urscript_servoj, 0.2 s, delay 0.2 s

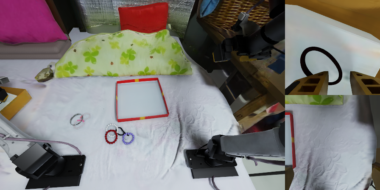R joints -12 77 97 -83 -6 -12, 278 -353 309, 47 0 -88, 1 -100 1, 94. L joints 51 143 132 -81 0 49, 299 682 56, -2 -1 -100, 3 -100 1, 24. Camera -75 -1 556, 61 -6 -79, -5 -100 3
servoj([-0.2153, 1.3410, 1.6967, -1.4440, -0.0971, -0.2032]) # right
rq_move(0) # right
servoj([0.8877, 2.4957, 2.3040, -1.4058, -0.0016, 0.8626]) # left
rq_move(189) # left

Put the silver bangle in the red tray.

servoj([0.8816, 2.4493, 2.3992, -1.4912, 0.0083, 0.8661]) # left
rq_move(186) # left
